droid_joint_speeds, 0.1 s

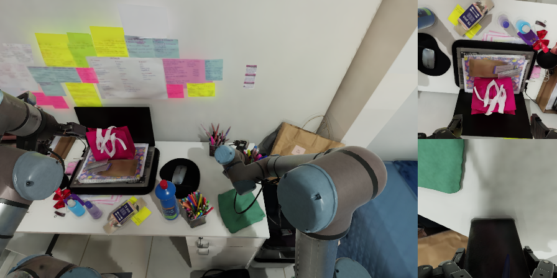R joints 113 -66 119 -154 -127 72, 515 -196 59, 38 -50 -78, 79 61 0, 77. L joints 73 -126 111 -103 -81 -16, 377 453 434, 50 1 -87, -4 100 -1, 88. Camera -97 45 947, 66 -4 -75, -4 -100 2

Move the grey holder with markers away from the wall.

[0.00, 0.00, 0.00, 0.00, 0.00, 0.00, 0.57, 0.00, 0.00, 0.00, 0.00, 0.00, 0.00, 0.00]
